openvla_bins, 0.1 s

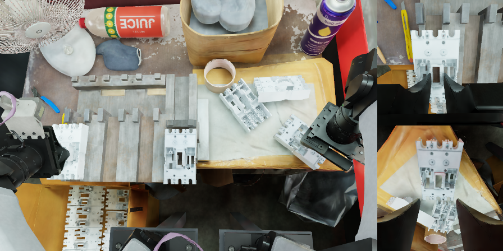R 285 20 586, 21 34 92, -64 76 -14, 58. L -289 61 581, 8 -35 93, 100 -1 -9, 20. Camera 706, -7 -23 -97

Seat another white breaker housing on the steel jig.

129 132 134 127 128 130 171 128 129 129 128 127 129 0
